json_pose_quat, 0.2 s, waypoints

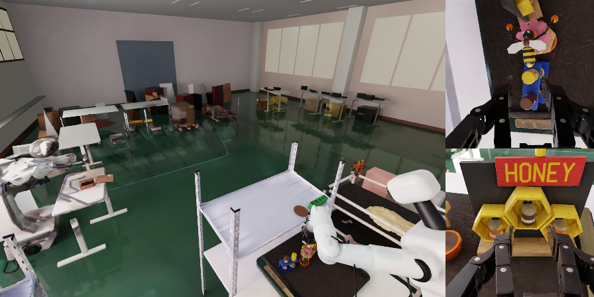R 485 -94 150, 92 24 -32, 25 -97 0, 38. L 499 157 302, 30 -32 -90, -94 8 -34, 33. Camera -117 1122 1421, 79 -45 -42, -49 -87 0
{"right": {"position": [0.485, -0.094, 0.150], "rotation": [0.072, -0.807, -0.103, -0.578], "gripper": 0.038}, "left": {"position": [0.499, 0.157, 0.302], "rotation": [0.008, -0.639, 0.736, -0.224], "gripper": 0.033}}

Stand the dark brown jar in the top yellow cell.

{"right": {"position": [0.482, -0.096, 0.152], "rotation": [0.073, -0.807, -0.100, -0.577]}}
